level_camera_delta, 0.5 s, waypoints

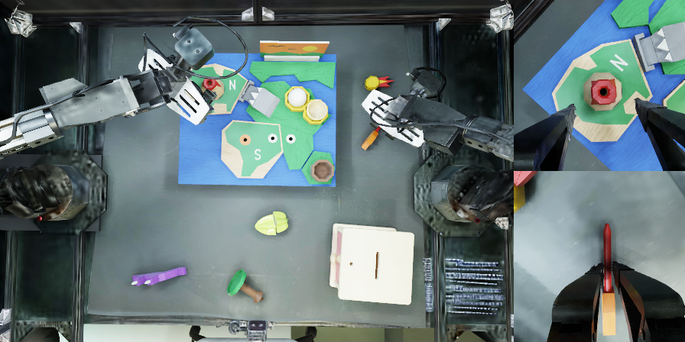R 281 845 155, 8 99 10, 78 0 -62, 6. L -127 695 212, 37 86 36, 70 -1 -71, 53. Camera 861, -2 100 5, 100 2 0

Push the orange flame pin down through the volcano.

R500449500500500500494 L500500500500500500501
